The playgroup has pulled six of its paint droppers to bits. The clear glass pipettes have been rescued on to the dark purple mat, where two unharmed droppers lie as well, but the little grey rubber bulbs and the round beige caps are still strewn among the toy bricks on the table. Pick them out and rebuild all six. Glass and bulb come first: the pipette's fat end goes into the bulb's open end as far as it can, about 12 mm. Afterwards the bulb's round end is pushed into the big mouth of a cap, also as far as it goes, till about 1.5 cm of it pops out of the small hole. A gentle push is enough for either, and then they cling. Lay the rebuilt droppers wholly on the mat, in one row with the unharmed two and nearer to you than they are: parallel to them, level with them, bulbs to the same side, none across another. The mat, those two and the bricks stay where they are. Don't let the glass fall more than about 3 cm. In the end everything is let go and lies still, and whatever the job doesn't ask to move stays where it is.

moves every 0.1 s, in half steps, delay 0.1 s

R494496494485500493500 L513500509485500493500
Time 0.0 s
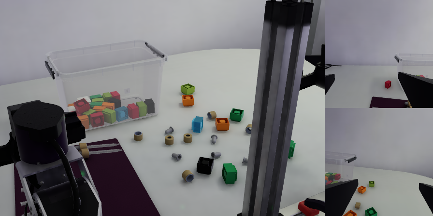C527 R574578461456503590589489544088 L441576388447499585585502553088

R487496489471500488500 L525502518473500484500
R477488484463498487500 L546498531466510478500
R475490482461496485500 L553500536464512479500
R471492482461494483500 L551502536464510479500
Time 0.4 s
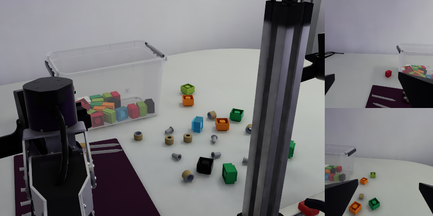C527 R573576459458521588589492544088 L444576389444518581583502556088

R475492484460496481500 L551504536462512479500
R475492484460498481500 L547504533460510481500
R477492484462498481500 L542502529462506481500
R475492484462498481500 L540502529462506481500
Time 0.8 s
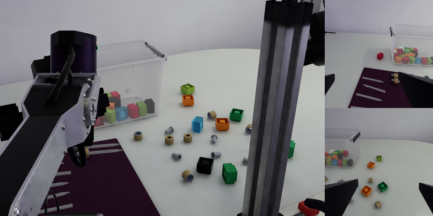C527 R569575456461547579588495547088 L451576394452544576585502553088

R477492486462500481500 L538502529462506481500
R479492488462500481500 L538502529462504481500
R479492488462500481500 L538502527462504481500
R479492488462502481500 L540502529462504481500
